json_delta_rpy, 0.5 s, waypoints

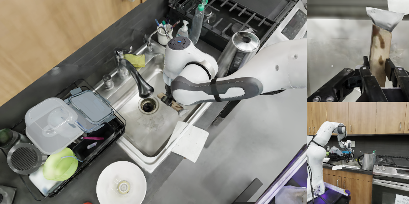R 624 104 179, -8 3 -100, -16 99 4, 30. Camera 371 430 977, 34 -29 -89, -64 -77 1

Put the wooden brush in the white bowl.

{"arm": {"position": {"x": -95.2, "y": 172.9, "z": 71.4}, "rotation": {"roll": -0.2, "pitch": 6.9, "yaw": -10.1}, "grip": 0.00}}
